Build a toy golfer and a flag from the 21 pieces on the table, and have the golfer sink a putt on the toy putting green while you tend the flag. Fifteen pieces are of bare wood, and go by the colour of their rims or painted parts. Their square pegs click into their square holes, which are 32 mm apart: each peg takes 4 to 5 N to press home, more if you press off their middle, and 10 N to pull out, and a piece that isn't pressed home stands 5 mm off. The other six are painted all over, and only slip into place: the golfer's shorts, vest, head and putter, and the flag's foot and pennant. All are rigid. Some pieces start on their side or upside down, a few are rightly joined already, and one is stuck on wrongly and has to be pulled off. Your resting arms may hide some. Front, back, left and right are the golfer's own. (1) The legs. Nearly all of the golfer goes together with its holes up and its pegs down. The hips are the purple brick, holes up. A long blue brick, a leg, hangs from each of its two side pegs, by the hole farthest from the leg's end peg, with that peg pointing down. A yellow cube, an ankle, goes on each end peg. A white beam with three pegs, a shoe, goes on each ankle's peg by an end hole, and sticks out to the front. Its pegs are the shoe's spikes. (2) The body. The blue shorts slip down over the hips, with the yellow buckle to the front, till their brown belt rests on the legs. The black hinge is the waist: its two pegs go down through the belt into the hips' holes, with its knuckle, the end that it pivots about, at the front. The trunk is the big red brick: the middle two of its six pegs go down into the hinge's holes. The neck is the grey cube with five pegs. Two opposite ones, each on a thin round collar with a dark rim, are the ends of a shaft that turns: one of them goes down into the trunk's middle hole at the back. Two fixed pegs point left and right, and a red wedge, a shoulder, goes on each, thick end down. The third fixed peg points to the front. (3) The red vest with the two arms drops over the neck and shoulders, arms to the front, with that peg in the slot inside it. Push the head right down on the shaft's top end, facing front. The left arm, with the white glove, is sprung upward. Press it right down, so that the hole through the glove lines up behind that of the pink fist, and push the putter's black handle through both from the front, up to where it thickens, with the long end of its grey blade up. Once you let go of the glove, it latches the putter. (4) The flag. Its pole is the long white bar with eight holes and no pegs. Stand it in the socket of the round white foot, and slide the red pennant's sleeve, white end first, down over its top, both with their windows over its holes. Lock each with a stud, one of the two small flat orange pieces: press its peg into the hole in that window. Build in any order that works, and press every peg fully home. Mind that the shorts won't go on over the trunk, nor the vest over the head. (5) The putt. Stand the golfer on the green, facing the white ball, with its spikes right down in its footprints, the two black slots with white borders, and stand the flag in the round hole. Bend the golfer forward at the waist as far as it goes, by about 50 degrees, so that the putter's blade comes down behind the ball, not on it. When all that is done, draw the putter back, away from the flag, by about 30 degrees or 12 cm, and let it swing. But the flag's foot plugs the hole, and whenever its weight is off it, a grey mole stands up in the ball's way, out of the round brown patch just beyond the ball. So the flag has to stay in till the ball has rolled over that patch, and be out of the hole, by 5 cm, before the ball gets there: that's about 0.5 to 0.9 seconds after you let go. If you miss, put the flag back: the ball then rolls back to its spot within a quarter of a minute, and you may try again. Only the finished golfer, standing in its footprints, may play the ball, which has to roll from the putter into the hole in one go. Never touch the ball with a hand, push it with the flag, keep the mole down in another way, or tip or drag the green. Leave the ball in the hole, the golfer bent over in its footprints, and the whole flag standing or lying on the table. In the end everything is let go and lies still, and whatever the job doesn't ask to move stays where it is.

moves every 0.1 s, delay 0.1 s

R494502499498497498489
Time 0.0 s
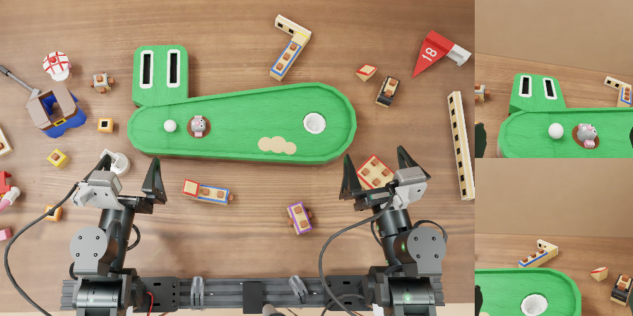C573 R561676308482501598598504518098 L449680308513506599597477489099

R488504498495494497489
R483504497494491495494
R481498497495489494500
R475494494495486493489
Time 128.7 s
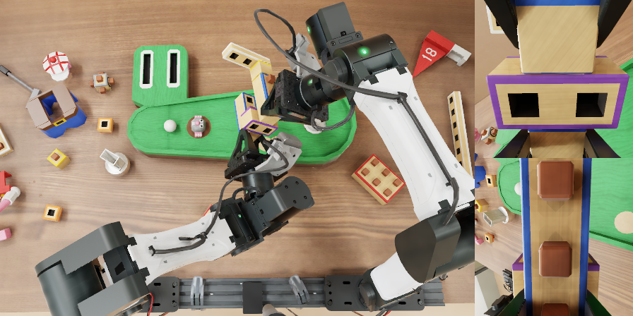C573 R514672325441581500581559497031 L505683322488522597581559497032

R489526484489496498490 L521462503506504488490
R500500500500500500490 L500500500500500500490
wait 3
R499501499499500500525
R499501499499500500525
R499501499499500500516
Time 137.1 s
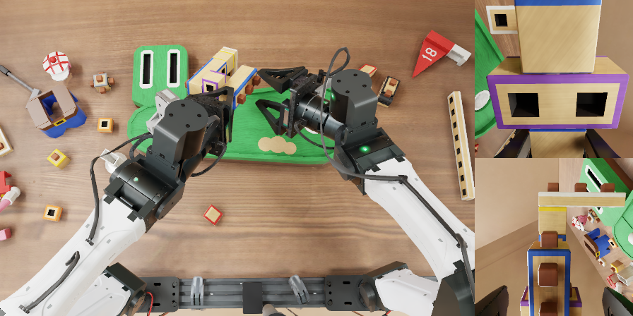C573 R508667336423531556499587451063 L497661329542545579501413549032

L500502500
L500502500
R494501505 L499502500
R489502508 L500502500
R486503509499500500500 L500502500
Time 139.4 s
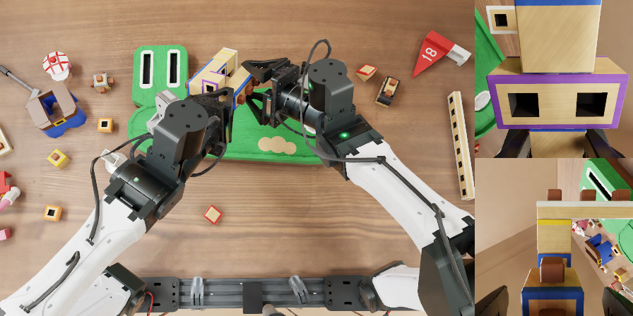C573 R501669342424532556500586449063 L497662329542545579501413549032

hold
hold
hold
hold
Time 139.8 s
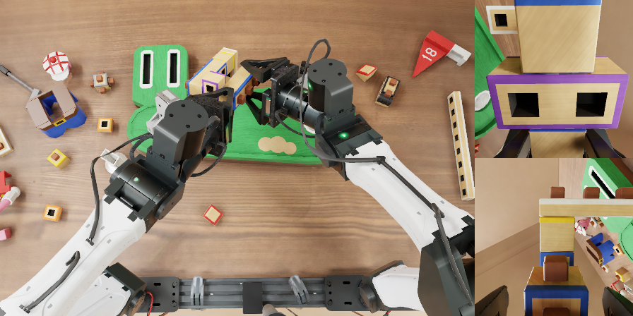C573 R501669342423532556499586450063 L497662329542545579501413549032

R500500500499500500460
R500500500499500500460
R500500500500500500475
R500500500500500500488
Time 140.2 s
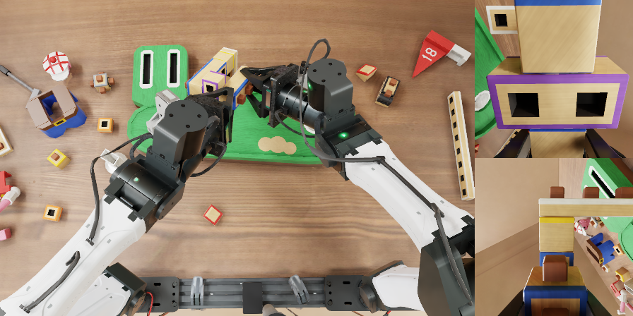C573 R501669342423532556499586450031 L497662329542545579501413549032

R500500500500500500488
R500500500500500500488
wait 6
L500501500500500501519
L500500500500500501519
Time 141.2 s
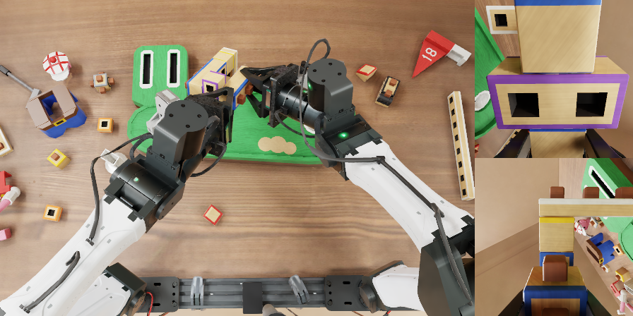C573 R501669342423532556499586450031 L497662329542545579501413549034

L500501499500500501513
R500497499
R500497498
R500497498
R500497498 L492498488498500501500
R500497499 L484493477498500502500
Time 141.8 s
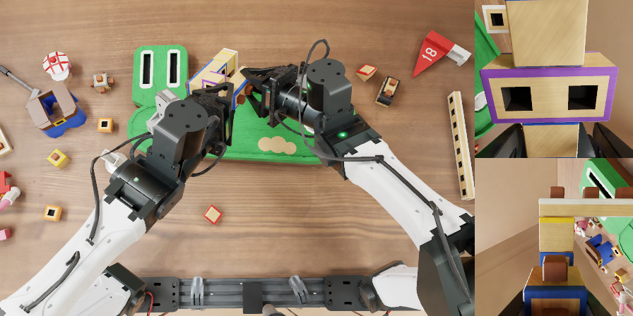C573 R501670342424532556499586449031 L496662329542546579502413550049

R501497499 L474492472498501504500
R501497499 L468495474499502505500
R501497499 L474503483498503505500
R501497499 L475511486496505507507
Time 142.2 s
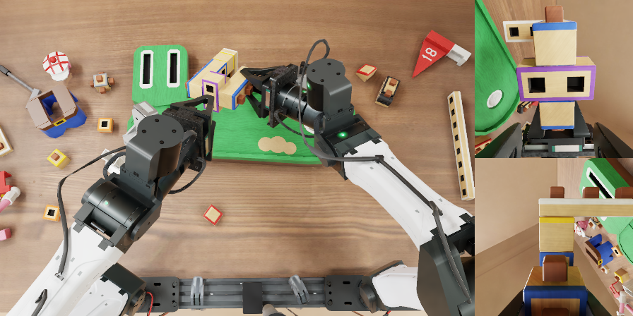C573 R501670342424532556499586449031 L487658321539547579504413550049

R501497499 L472517485494506508507
R501497499 L467519483494507509500
R501497499 L480512487497507506500
R501497499 L482511488497508506506
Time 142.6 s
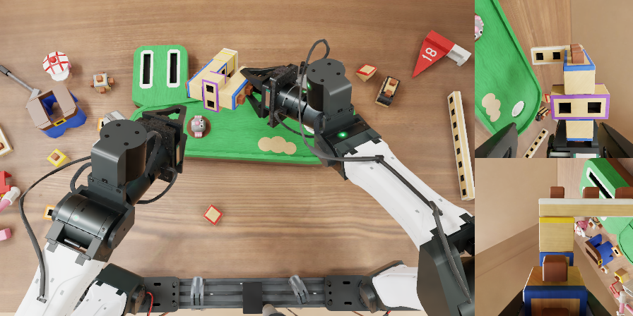C573 R501670342424532556499586449031 L474661317536554576512416553056

R501497499 L476516486495508508506
R501498499 L468518484494508509500
R501498499 L467514487495510509505
R501498499 L468512491495511509505
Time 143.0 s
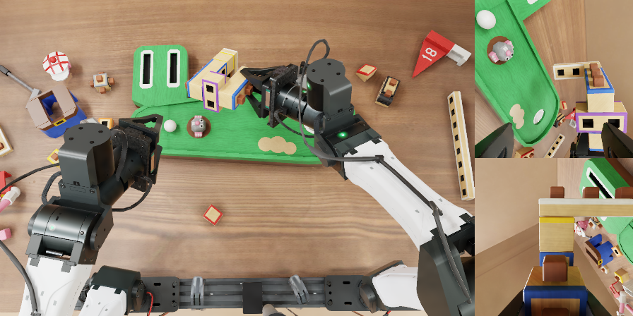C573 R501670342424532556499586449031 L463665313532561572518421559062

R501498499 L476507495497512508500
R501498499 L477502501499513508500
R501498499 L473502504500512509500
L473502505500511509500
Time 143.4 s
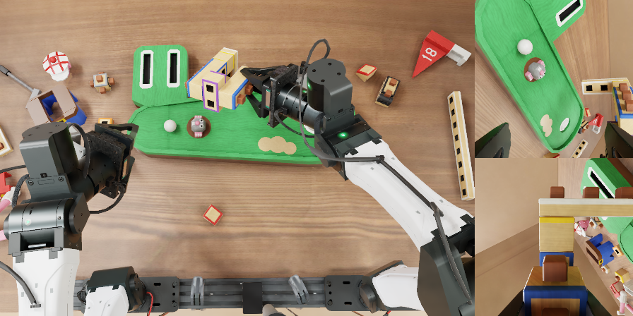C573 R501669342424532556499586450031 L450671311530570565529429564065

L472503508500511509500
L469503510500511509500
L465504512499510510500
L478501509500509507500
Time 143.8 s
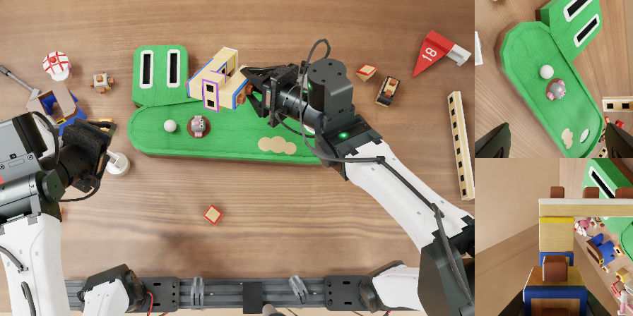C573 R501669342423532556499587450031 L438676314527576559539435565065

L479501508500508508500
L476501508499507508500
L468505510497506508500
L466507510496506509500
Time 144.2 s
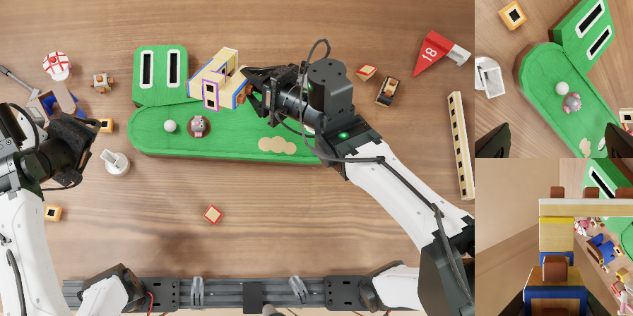C573 R501669342423532556499587450031 L429678316524579556547440564065

L462509510496506511500
L460509510496506512500
L457510510496506512500
L467508508496506509500
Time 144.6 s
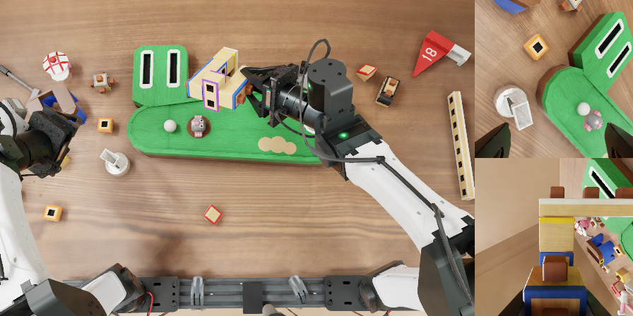C573 R501669342423532556499587450031 L417682320519584551556448565065

L467508508496506509500
L464508509496506510500
L458510510495505511500
L467509508495504509500
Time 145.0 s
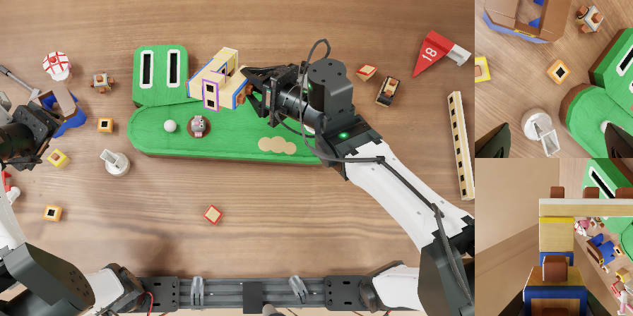C573 R501669342423532556499586450031 L406686322514587547563456564065

L466509508496504509500
L462509510496504510500
L455511512495505511500
L464509509496504509500
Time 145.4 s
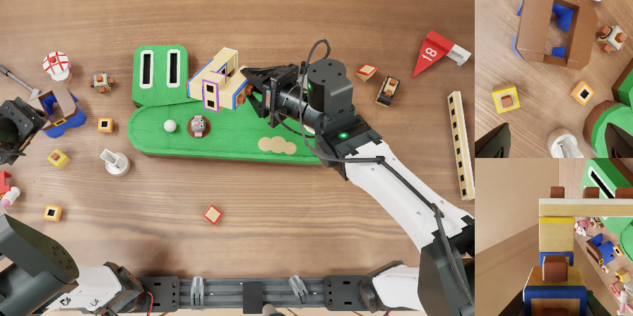C573 R501669342424532556499586450031 L395689325508590542570465563065

L463509509496504509500
L460509510495504510500
L455512512495504511500
L464512508495503509500
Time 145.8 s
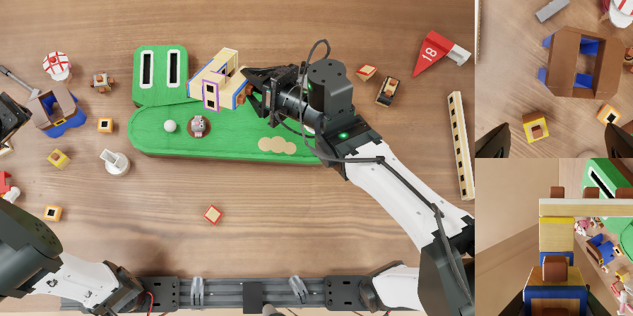C573 R501669342424532556499586450031 L384692329501592539575474561065

L464511507495503509500
L460510509495504510500
L454513511494504511500
L464513507495503508500
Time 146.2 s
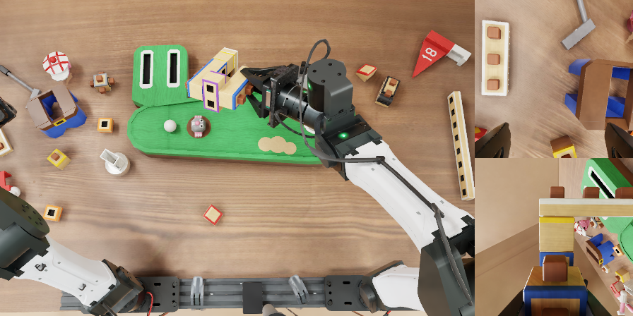C573 R501669342424532556499586450031 L372696332494593535580484558065

L464515506494503508500
L462515507494503508500
L460516508494503508500
L469523504493503506500
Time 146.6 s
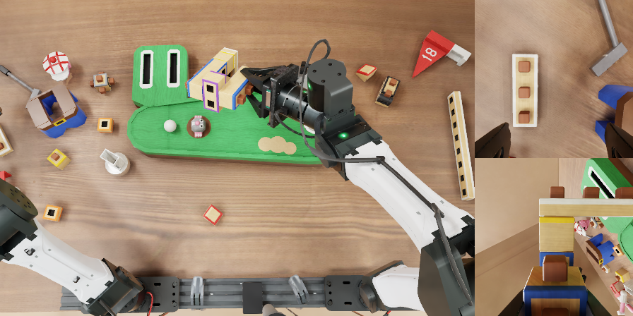C573 R501669342424532556499586450031 L361700335487594531583493556065

L477525501493502504500
L483523501494502503500
L487516501497501502500
L491514500498500501500
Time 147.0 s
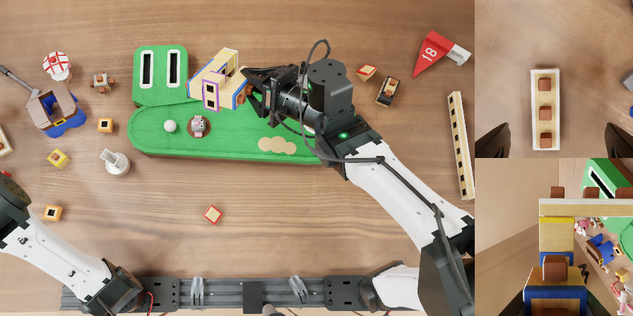C573 R501669342424532556499586450031 L357707336485595526585499553065

L493513499498499500500
L496516498497499498500
L497519497497499497500
L497519498497499498500
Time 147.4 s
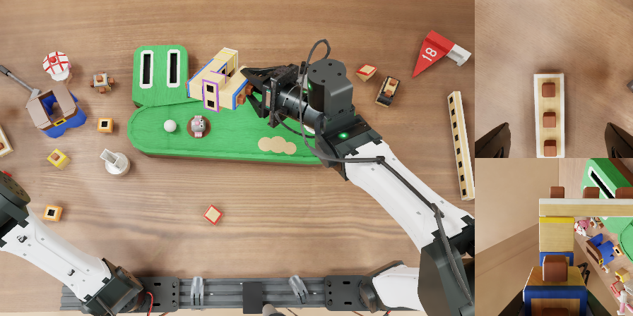C573 R501669342424532556499586450031 L356708336485595526585499553065

L498517498497499498500
L499517498497499498500
L499517497497499498500
L499515497498499498500
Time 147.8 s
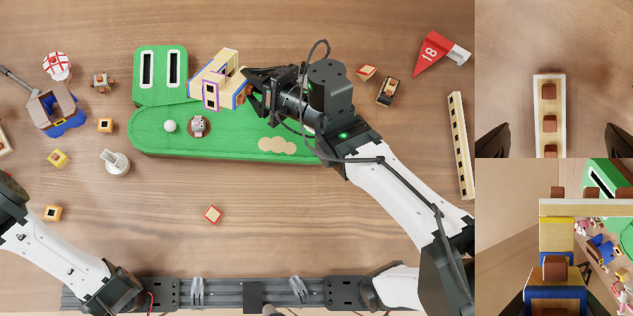C573 R501669342424532556499586450031 L356710336485596525585499553065

L500514497498499498500
L501514496497499497500
L501514495497499497500
L501514496497499497500
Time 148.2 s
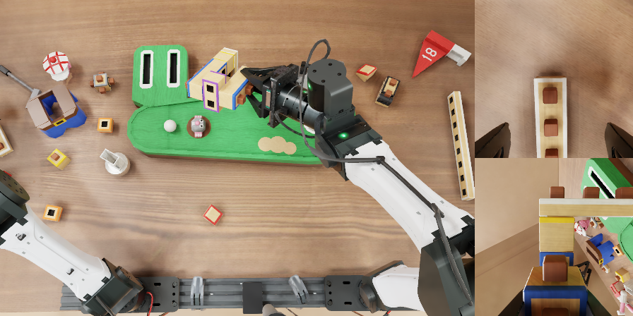C573 R501669342423532556499586450031 L355711336485595526585500553065

L501514496497499497500
L501514496497499497500
L501513496497499497500
L501513496497499497500
L501510496498499498500
L500506497
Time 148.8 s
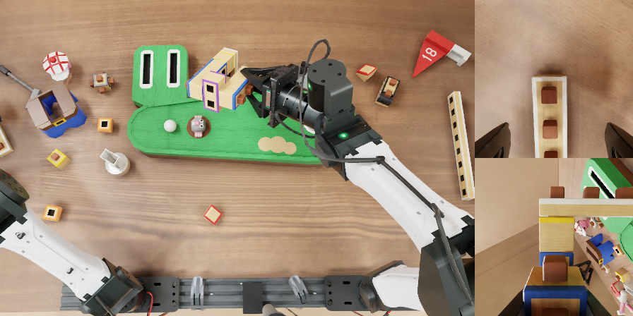C573 R501669342423532556499586450031 L356713336486596524585499553065

L500506497
L500506497
L500506497
L500506497
L500506497
L500506497
L501505497
L501505498
L501503499
L501503499
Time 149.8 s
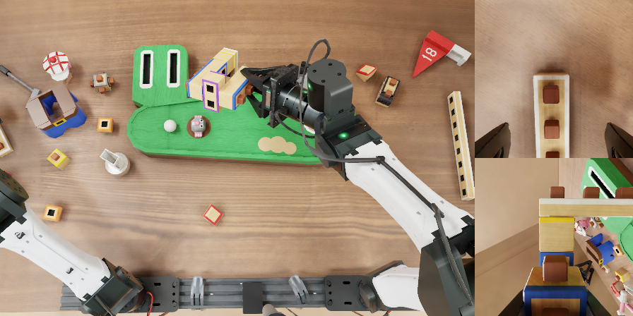C573 R501669342423532556499586450031 L356713336486596524585499553066

L501502499
L501502499
L501502499
L501502499
L500508499
L498513499499498499500
L497517499
L496517499
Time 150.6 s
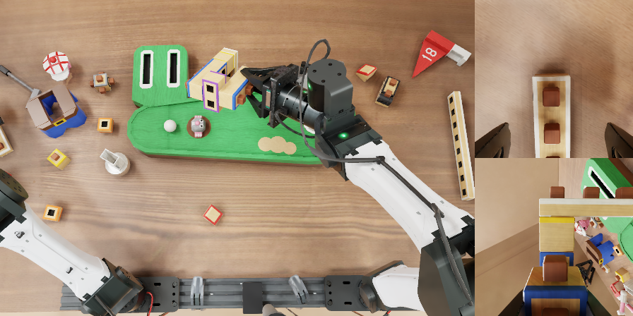C573 R501669342423532556499586450031 L355717335487596523585499553066

L497512499
L498509501
L498508502
L498508502
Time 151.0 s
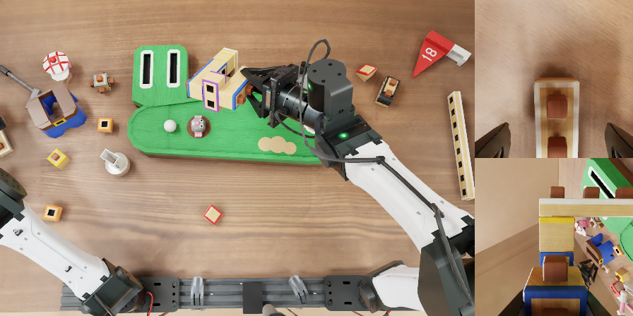C573 R501669342423532556499586450031 L354720335487597523584499554066

L499510502
L499510502
L499509502
L500506502
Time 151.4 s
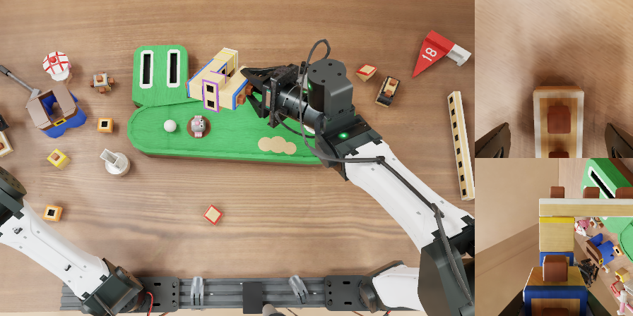C573 R501669342423532556499586450031 L354723336487597523584499554066

L500503501
hold
hold
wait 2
L501500501500500500460
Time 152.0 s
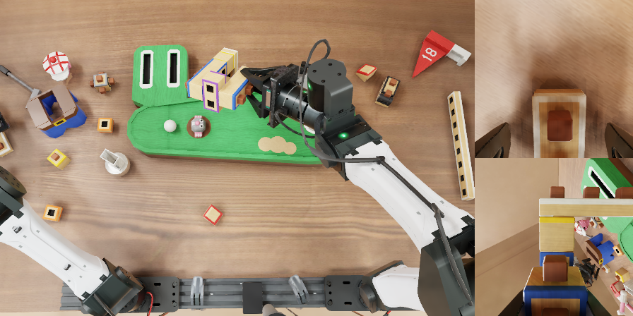C573 R501669342423532556499586450031 L354724336487597522584499554066

L501500501500500500460
L501500501500500500475
L501500501500500500488
L501500501500500500489
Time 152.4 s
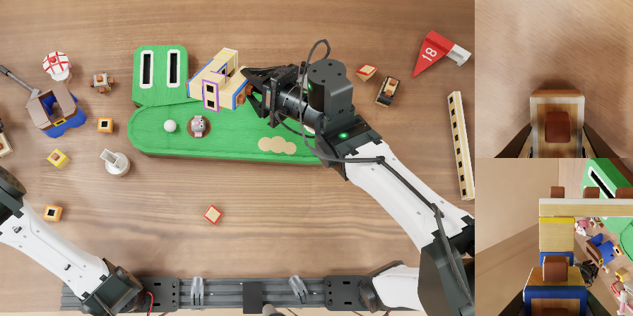C573 R501669342423532556499586450031 L354724336487597522584499554031

L501500501500500500489
L499478503502501502490
L497456506504501504490
L504453503503505503490
L508450502504509503490
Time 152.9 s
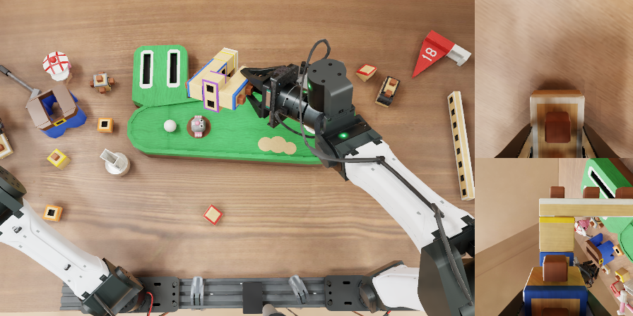C573 R501669342423532556499586450031 L356723334490598519584498554031

L512447500506515504490
L516447498506521505490
L523451495506525505490
L527456493505528504490
